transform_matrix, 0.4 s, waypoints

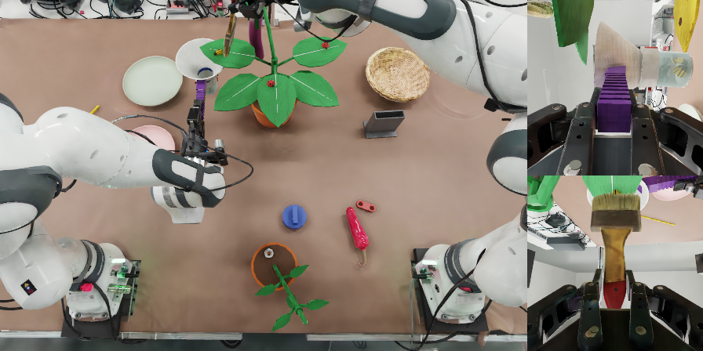R 565 91 477, 20 82 -54, -97 22 -2, 30. L 443 222 222, 100 -4 6, 6 -1 -100, 23. Camera -84 17 1053, 35 1 -94, 0 -100 -1
right matrix: -0.102 -0.974 0.201 0.565 -0.529 0.224 0.818 0.091 -0.843 -0.023 -0.538 0.477; gripper: 0.030
left matrix: -0.039 0.058 0.998 0.443 -0.999 -0.006 -0.039 0.222 0.004 -0.998 0.058 0.222; gripper: 0.023

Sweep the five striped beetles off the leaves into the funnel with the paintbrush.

right matrix: -0.101 -0.974 0.202 0.564 -0.528 0.225 0.819 0.092 -0.843 -0.024 -0.537 0.478; gripper: 0.000
left matrix: -0.040 0.063 0.997 0.444 -0.999 -0.014 -0.039 0.222 0.011 -0.998 0.063 0.226; gripper: 0.000
